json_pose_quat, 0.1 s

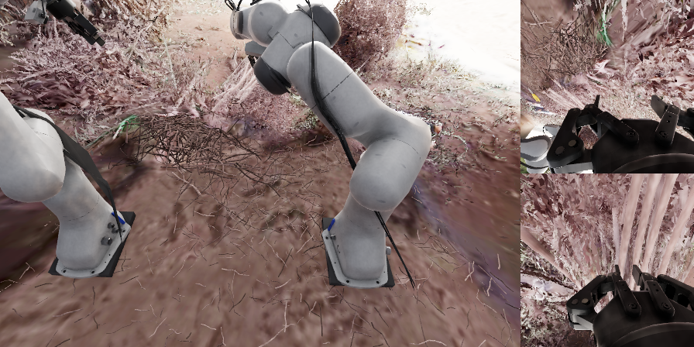R 718 -95 138, 12 7 -99, 26 96 9, 28. L 540 475 347, 14 -39 -91, 62 75 -23, 88. Camera -406 -126 773, 65 3 -76, 3 -100 0
{"right": {"position": [0.718, -0.095, 0.138], "rotation": [0.053, 0.134, 0.989, 0.040], "gripper": 0.028}, "left": {"position": [0.540, 0.475, 0.347], "rotation": [0.130, 0.312, 0.926, -0.168], "gripper": 0.088}}

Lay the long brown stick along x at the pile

{"right": {"position": [0.711, -0.096, 0.167], "rotation": [0.053, 0.133, 0.989, 0.040], "gripper": 0.031}, "left": {"position": [0.540, 0.474, 0.347]}}
